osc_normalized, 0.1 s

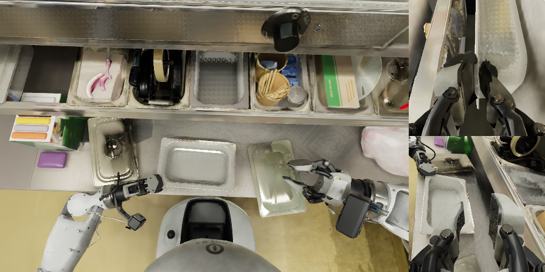R 282 -162 310, 30 95 -10, 88 -24 40, 28. L 256 173 68, 29 -96 0, 0 0 -100, 3. Camera 239 24 762, 26 1 -97, 3 -100 0

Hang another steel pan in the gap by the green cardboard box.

[0.000, 0.000, 0.000, 0.000, 0.000, 0.000, 0.54, 0.000, -0.001, 0.051, 0.000, 0.000, 0.000, 1.00]
